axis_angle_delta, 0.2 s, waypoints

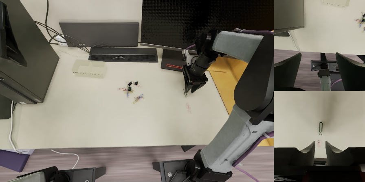R 326 -298 46, -3 4 -100, 2 -100 -4, 26. L 270 274 323, 48 2 -87, 2 -100 -1, 87. Camera 57 -5 544, 48 -8 -87, -7 -100 5

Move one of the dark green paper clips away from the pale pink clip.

right position: 1.2 0.3 -1.3; rotation: -0.84 -0.50 -0.20 2.7; gripper: 2.7
left position: 0.0 0.0 0.0; rotation: 0.39 -0.87 -0.30 0.1
